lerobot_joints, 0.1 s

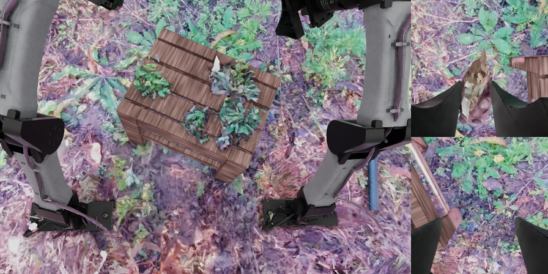R joints 3 114 141 -85 -27 -29, 410 -225 292, 44 48 -75, 66 -74 -9, 87. L joints -16 117 139 -72 7 12, 453 168 299, 59 -29 -75, -49 -87 -4, 35. Camera -19 10 850, 27 -6 -96, -2 -100 6
{"right_j1.pos": 3.0, "right_j2.pos": 113.5, "right_j3.pos": 140.6, "right_j4.pos": -85.1, "right_j5.pos": -27.4, "right_j6.pos": -28.8, "right_grip.pos": 100, "left_j1.pos": -15.7, "left_j2.pos": 116.7, "left_j3.pos": 139.4, "left_j4.pos": -71.7, "left_j5.pos": 7.0, "left_j6.pos": 11.7, "left_grip.pos": 40}

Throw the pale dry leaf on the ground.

{"right_j1.pos": 3.0, "right_j2.pos": 113.5, "right_j3.pos": 140.6, "right_j4.pos": -85.1, "right_j5.pos": -27.4, "right_j6.pos": -28.8, "right_grip.pos": 100, "left_j1.pos": -15.3, "left_j2.pos": 118.8, "left_j3.pos": 141.3, "left_j4.pos": -72.2, "left_j5.pos": 12.3, "left_j6.pos": 15.3, "left_grip.pos": 68}
